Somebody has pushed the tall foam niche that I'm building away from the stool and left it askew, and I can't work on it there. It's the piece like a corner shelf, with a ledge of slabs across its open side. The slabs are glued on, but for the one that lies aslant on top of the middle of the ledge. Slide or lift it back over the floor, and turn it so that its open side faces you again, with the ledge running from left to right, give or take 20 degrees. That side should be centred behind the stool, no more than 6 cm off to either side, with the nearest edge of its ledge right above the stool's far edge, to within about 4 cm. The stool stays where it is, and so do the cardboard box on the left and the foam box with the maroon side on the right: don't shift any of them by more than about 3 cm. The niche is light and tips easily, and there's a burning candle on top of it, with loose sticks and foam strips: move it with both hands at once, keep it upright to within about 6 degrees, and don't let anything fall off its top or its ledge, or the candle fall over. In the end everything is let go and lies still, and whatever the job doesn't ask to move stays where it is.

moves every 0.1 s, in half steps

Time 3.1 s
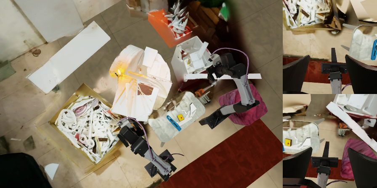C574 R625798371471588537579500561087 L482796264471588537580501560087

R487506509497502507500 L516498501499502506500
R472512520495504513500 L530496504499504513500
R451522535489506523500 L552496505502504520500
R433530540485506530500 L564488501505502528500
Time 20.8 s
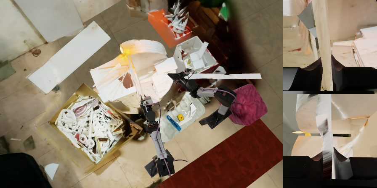C574 R551822381433497574500600504015 L499801334474503596596503526017

R537512459501532502490 L504490492504542502490
R536512460503530500490 L506490491504540502490
R531512464504526502490 L505488494504536502490
R527514466504524499490 L504490495504532502490
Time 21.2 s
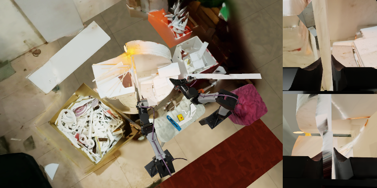C574 R555822371444497583500600504015 L497801333487503599599502513017

R522514482504516499490 L509490499506526501490
R518516487503514498490 L508490501506524501490
R514518488503510498490 L505492504503520500490
R515522490502510496490 L503496505503520500490
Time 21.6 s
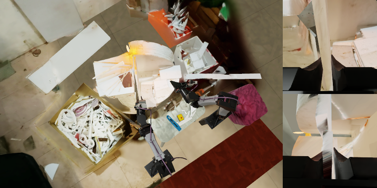C574 R556821367450495587500600506015 L496800331494502600600503506017

R511526492502506496490 L505498507502518499490
R508522494502504496490 L503498508502516499490
R505520494 L500494507503514500490
R505520497 L501492509503512500490
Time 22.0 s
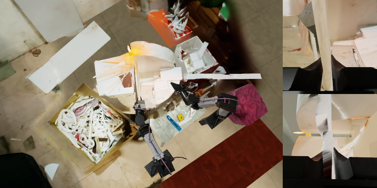C574 R557821364454495588501600506015 L495801331497503600600502502017

R502520496 L500490510503510500490
R498520494502496496490 L497490510503508500490
R496520498502494496490 L497488510503508500490
R496518501503494498490 L497488510504508502490
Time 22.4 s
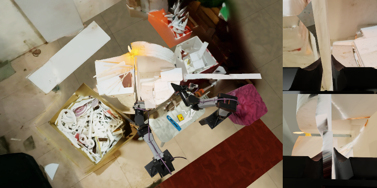C574 R557822363455495589501600506015 L495802331499503600600502501017

R497518502503492498490 L498488511504506502490
R497518502503492498490 L498486511504506502490
R497520502502492496490 L497488510503506500490
R496520501502492496490 L498488511503506500490
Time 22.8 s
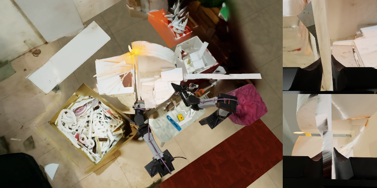C574 R558821363456494590501600507016 L495801332501503600600502499017

R492522499500492497490 L497490507
R489522498500490497490 L495490503
R488524496499490496490 L496492501
R486526498498490494490 L494494499
